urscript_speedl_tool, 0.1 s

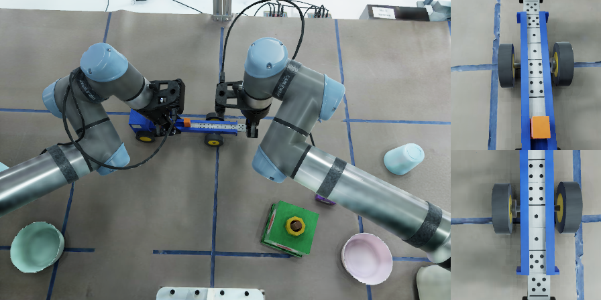R 79 755 349, -1 100 0, 6 0 100, 22. L -130 765 357, 34 94 0, -3 1 -100, 33. Camera 807, 1 94 35, 100 -1 0

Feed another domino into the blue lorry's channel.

speedl(in_tool([-0.010, 0.003, -0.001, 0.00, 0.00, 0.00]), a=5) # right
rq_move(254) # right
speedl(in_tool([0.000, 0.000, 0.000, 0.00, 0.00, 0.00]), a=5) # left
rq_move(255) # left
